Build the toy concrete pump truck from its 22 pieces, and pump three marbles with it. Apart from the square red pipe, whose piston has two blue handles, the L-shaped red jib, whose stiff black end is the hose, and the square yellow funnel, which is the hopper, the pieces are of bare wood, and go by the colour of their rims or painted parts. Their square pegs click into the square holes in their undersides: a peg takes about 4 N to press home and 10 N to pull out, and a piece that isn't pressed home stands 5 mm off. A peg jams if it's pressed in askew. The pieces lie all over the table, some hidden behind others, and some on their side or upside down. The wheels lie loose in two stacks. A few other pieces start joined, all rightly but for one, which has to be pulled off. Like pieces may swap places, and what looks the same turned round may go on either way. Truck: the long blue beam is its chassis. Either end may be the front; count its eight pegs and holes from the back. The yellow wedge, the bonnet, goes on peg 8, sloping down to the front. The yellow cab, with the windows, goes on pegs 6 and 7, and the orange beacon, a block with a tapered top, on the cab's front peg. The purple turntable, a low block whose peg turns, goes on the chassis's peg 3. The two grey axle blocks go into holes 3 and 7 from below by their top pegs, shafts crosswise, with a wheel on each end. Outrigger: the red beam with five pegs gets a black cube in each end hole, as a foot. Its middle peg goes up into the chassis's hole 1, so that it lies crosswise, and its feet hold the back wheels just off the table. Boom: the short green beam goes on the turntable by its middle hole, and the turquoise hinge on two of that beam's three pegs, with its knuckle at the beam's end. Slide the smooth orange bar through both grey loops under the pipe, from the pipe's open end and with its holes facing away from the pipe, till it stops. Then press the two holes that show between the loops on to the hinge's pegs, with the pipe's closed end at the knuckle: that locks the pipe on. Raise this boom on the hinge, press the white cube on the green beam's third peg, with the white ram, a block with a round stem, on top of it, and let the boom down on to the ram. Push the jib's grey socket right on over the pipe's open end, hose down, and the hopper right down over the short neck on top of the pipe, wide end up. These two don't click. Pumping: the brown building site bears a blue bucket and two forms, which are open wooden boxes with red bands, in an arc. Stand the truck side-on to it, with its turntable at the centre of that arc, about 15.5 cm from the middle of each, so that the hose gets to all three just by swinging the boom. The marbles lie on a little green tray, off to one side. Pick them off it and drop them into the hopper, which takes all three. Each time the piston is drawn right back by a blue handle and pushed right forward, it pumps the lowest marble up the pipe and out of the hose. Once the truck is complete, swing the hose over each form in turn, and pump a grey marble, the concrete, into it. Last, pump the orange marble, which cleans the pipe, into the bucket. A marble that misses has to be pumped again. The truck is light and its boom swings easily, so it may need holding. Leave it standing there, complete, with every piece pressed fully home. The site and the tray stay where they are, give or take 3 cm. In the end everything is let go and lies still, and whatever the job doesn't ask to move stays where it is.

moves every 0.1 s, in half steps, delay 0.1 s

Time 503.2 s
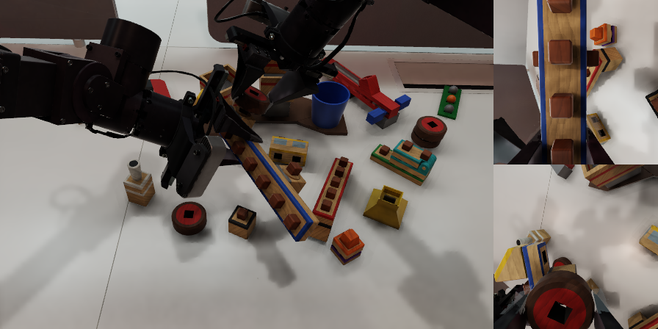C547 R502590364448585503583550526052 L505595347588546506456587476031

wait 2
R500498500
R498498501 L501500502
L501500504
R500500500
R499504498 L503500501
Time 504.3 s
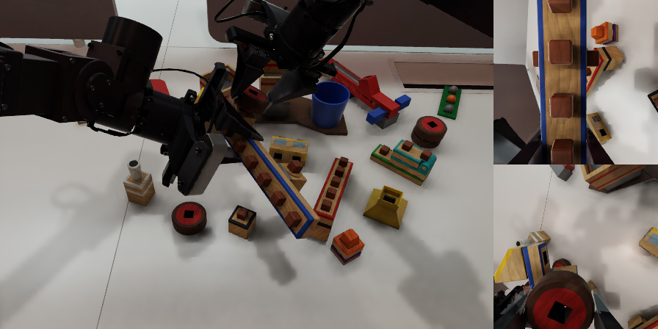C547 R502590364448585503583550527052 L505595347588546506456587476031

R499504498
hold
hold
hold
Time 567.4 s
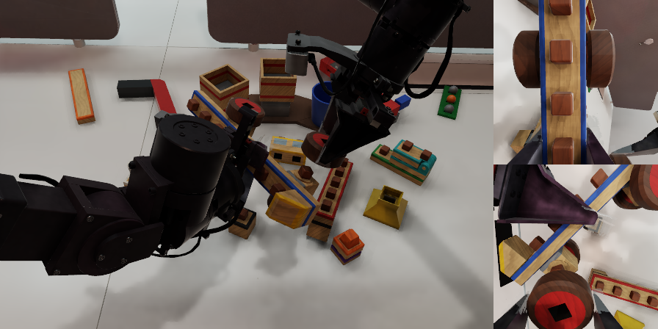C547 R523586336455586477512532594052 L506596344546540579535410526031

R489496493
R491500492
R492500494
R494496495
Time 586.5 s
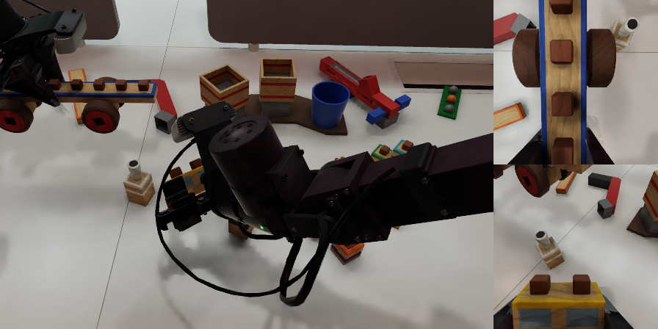C547 R480608339440549563576511565064 L433598375537593500500500400031

R436506449529464520490
R436506449529466520490
R441506452527468519490
R455496464520476517490
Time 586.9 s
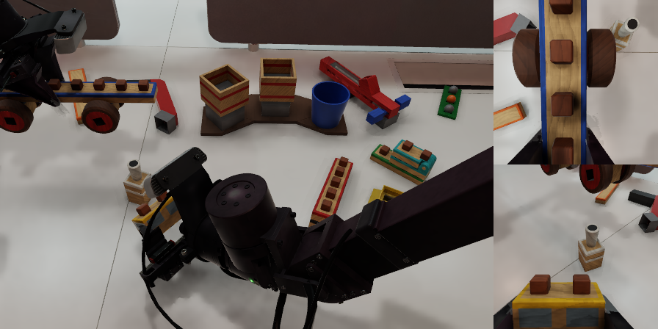C547 R470614330425535556560504580064 L433598375537593500500500400031

R469500474515482514490
R472504479512484513490
R476510478509486510490
R479502481507488508490
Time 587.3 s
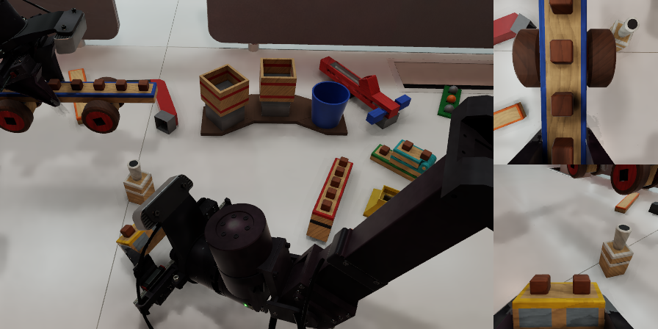C547 R466619327419528552554500584064 L433598375537593500500500400031

R485498486505492509490
R489498491502494508490
R491500492502494506490
R491500492502494506490
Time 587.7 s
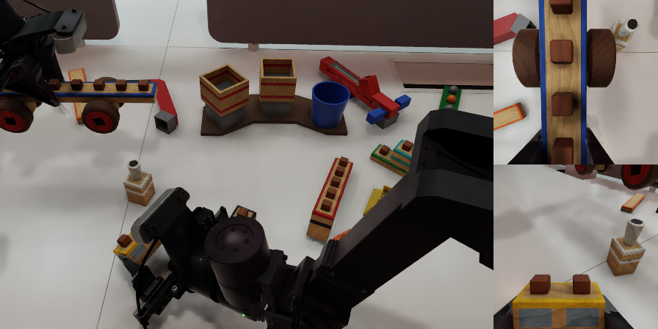C547 R465621327418527551553500585064 L433598375537593500500500400031

R491502492502494506490
R492502494502496506490
R492496494502496506490
R492488494502496506490
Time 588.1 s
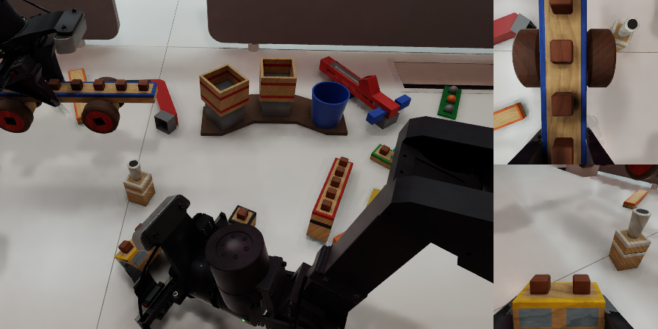C547 R465624326418527551553500585064 L433598375537593500500500400031

R492484494502494506490
R492486494502494506490
R492486494500496506490
R492486494500496506490
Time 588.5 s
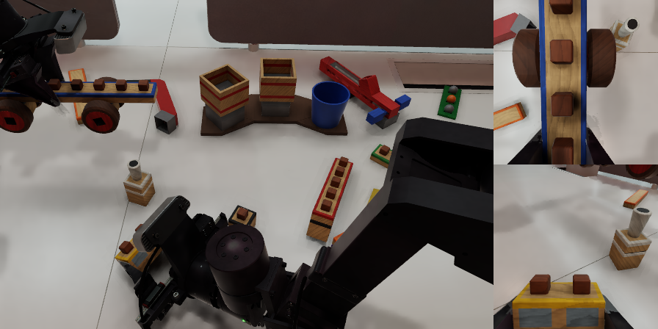C547 R465624326418526551552499585064 L433598375537593500500500400031

R494488495
R494492495
R497492497
R497494499
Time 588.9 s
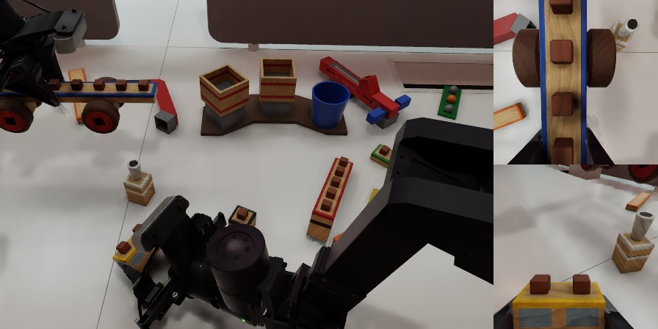C547 R464623326417525550551500586064 L433598375537593500500500400031

R498496501
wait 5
R500502500
R500506500503500501490
R500508500
R502514499503500503490
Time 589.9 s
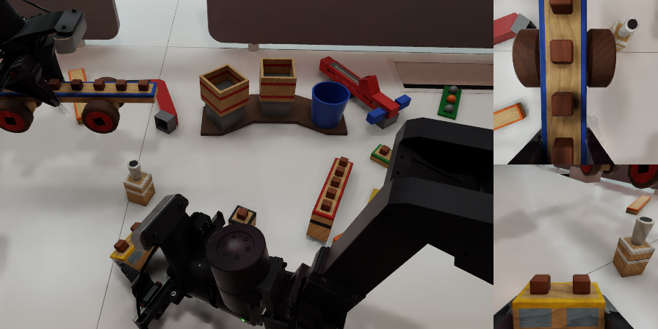C547 R464622326416523550551501586064 L433598375537593500500500400031

R502518499
R502518499503500501490
R504514499
R502510499
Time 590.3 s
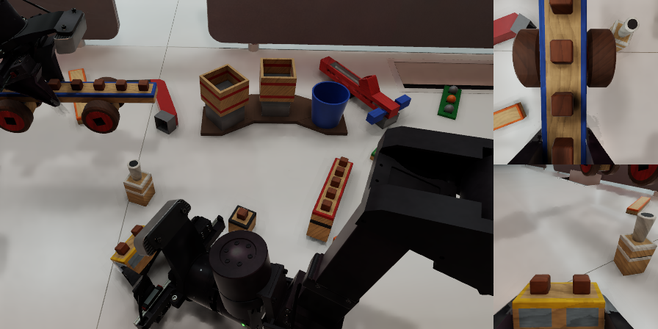C547 R464624326416521550551501586064 L433598375537593500500500400031

R502508499499500498518
R502510499499500498517
R502512499499500498514
R502510499
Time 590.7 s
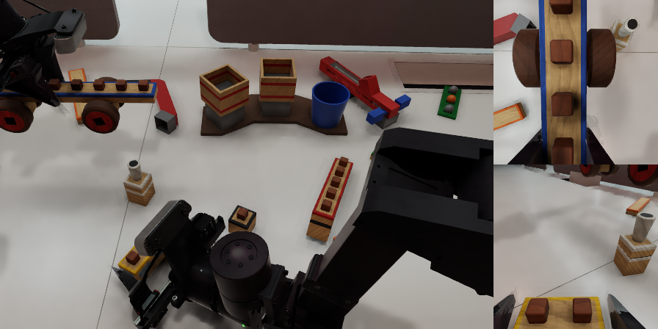C547 R464624326416520550551501586079 L433598375537593500500500400031

R502508499
R502506499
R502506499
R502504499
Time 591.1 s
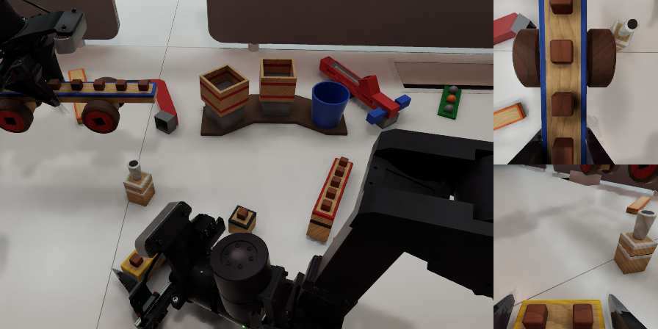C547 R464625326416521550551501586079 L433598375537593500500500400031

hold
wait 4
R506474498
R511446494
R529426505491510499500
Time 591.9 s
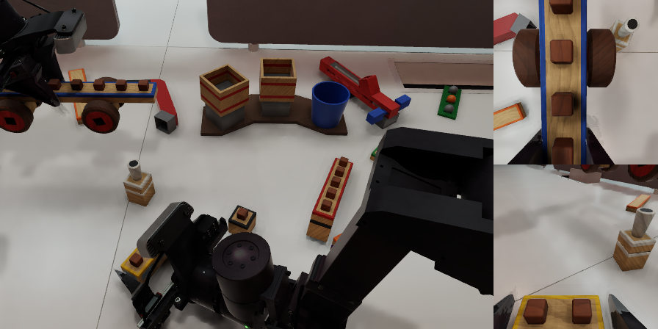C547 R465620325416521550551501586079 L433598375537593500500500400031

R547428516481518493500
R559454527473526488500
R563478534469530487500
R565496534466532486500
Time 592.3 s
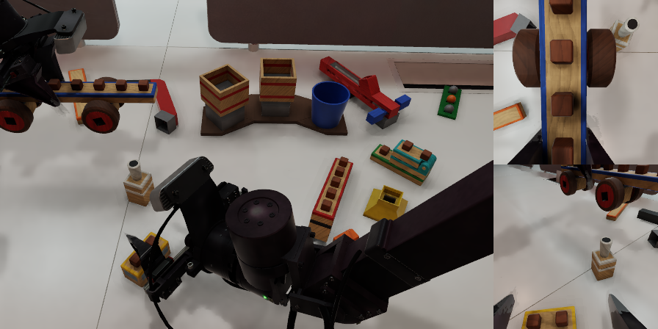C547 R475608329424531557562509578079 L433598375537593500500500400031

R565498534467532488500
R561492535467532489500
R561490535467532489500
R563488534467532488477
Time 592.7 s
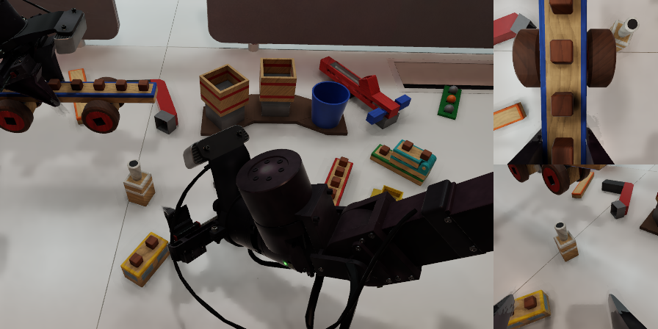C547 R486606336438548562577519561079 L433598375537593500500500400031

R565490534467532488477
R565490532467532488488
R564490530467532489500
R566492529467532489500
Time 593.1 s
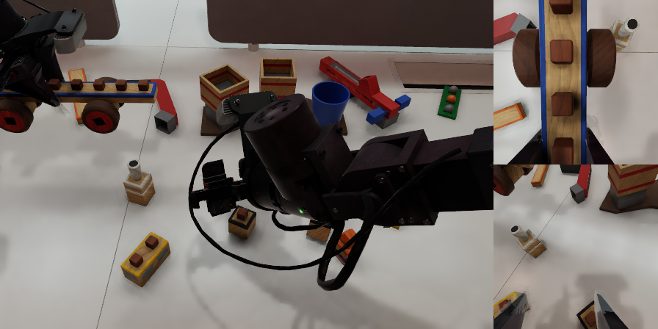C547 R497603343455565562588523540057 L433598375537593500500500400031

R565494527467532489500
R565500526467530488500
R565508526467530488500
R566518523467530488500
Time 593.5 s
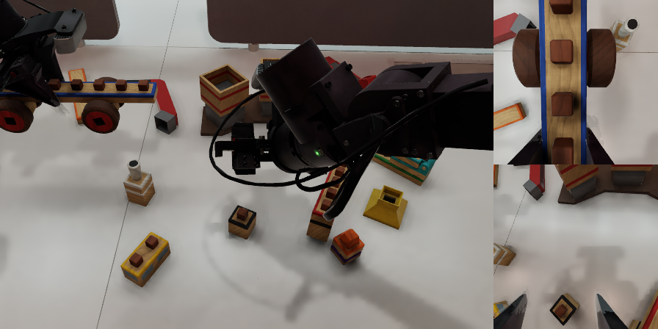C547 R509601350471578555596523517057 L433598375537593500500500400031

R566522523467530488500
R566530523467530488500
R565536521467530488500
R567538519467530489500
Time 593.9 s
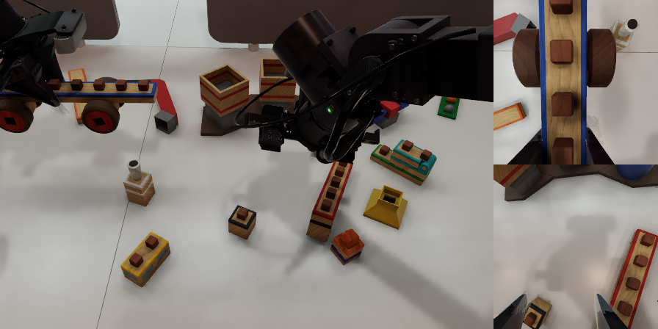C547 R522607357488591540598517491057 L433598375537593500500500400031

R565536519467530489500
R541522510479518492500
R537520505481516493500
R537520509479516494500
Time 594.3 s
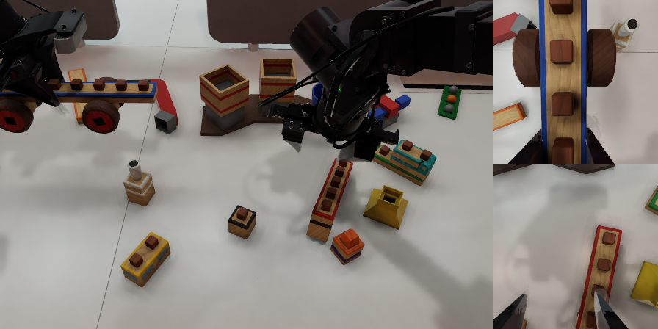C547 R529612360496595530597511478057 L433598375537593500500500400031

R543522511479518492500
R528514502486512494500
R521510500488510495500
R520508502488510495500
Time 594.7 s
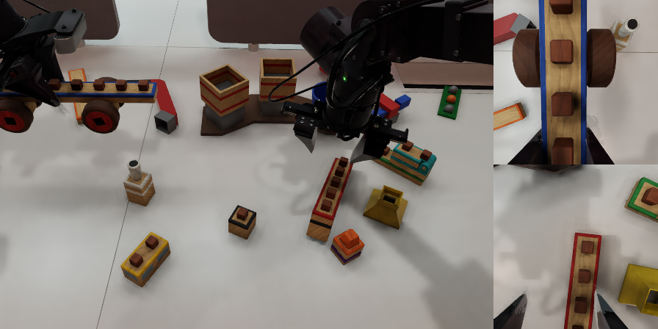C547 R534615362500598521595506469057 L433598375537593500500500400031

R524510503487510493500
R523508499490508495500
R518508498491506497500
R516506499491508497500
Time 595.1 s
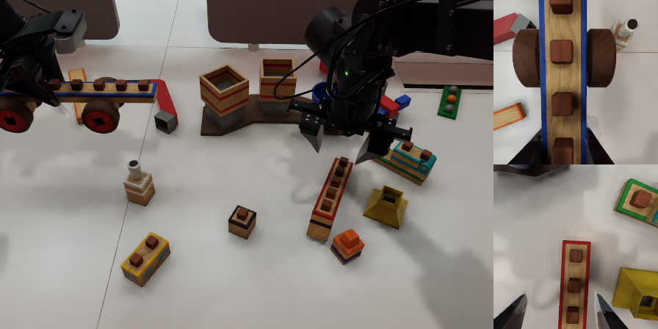C547 R538617364503599516593503464057 L433598375537593500500500400031

R516506499490508495500
R516506499490506495500
R513504496492504496500
R508500493
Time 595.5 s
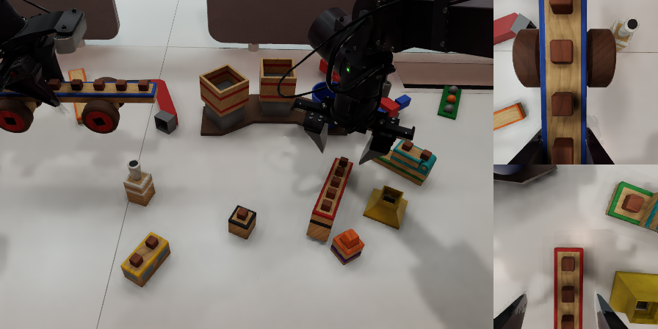C547 R540619365505599511592500460057 L433598375537593500500500400031

R504498492
R505498494
R505498494
R505498494
R503500495
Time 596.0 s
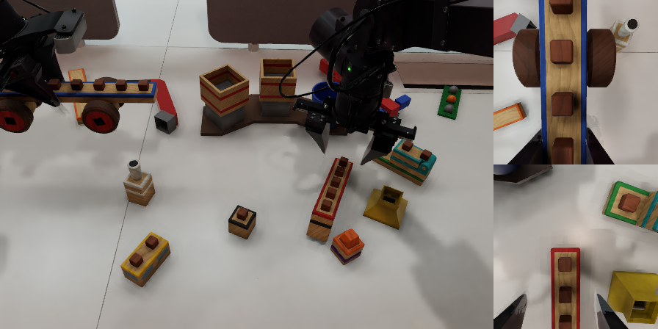C547 R540618365506599510592499460057 L433598375537593500500500400031

hold
hold
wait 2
R501516502
R502530506
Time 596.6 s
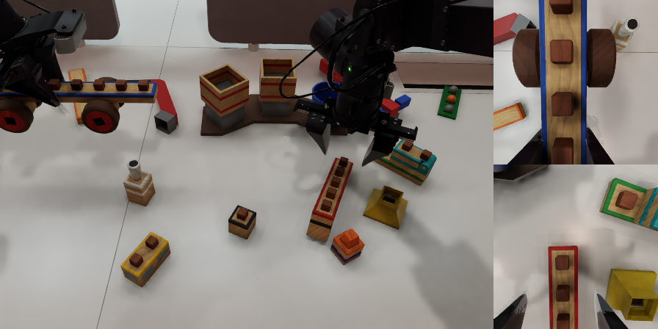C547 R541619364506599510592499460057 L433598375537593500500500400031

R500534506
R501528508503500501500
R501522508
R500518506
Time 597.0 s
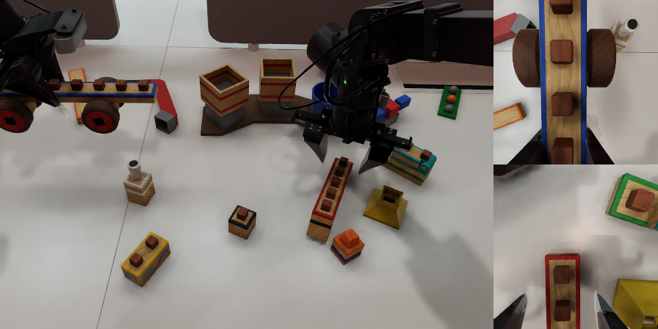C547 R541624365506599510591499459057 L433598375537593500500500400031

R501512504
R501512504
R501516504
R501518504
